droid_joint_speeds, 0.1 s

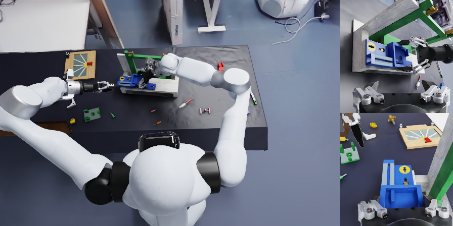R joints 24 70 -76 72 71 -21 -31, 575 144 104, 14 71 -69, 98 -19 1, 80. L joints 110 52 -22 -85 -142 23 59, 501 244 182, 22 -79 -57, -18 -61 77, 90. Camera -28 -21 1167, 34 -2 -94, -9 -100 -1

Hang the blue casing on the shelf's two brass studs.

[-0.03, 0.01, -0.01, -0.02, -0.01, 0.03, 0.01, 0.56, 0.00, 0.00, 0.00, 0.00, 0.00, 0.00, 0.00, 0.00]
